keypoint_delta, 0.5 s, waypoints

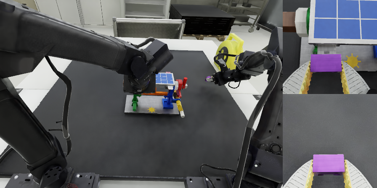R 401 467 688, -41 63 65, 84 -1 54, 27. L 6 351 446, 1 74 67, 100 -1 -1, 27. Camera 522, 2 65 76, 100 -4 0

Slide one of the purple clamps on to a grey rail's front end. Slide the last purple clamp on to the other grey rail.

R500500500523499515477500486 L500500510469499502523498501
